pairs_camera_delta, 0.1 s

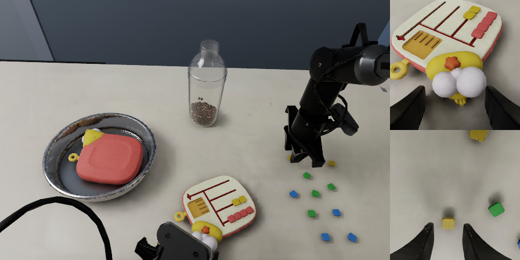R 233 56 624, -5 68 73, 10 73 -68, 27. L 5 215 476, 40 -12 91, 85 42 -32, 60. Camera 509, 4 -68 -73

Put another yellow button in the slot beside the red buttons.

R: grip=+1 | L: position x=+3 y=-7 z=-3 rotation rx=+1.3 ry=+0.5 rz=-1.0 grip=+7
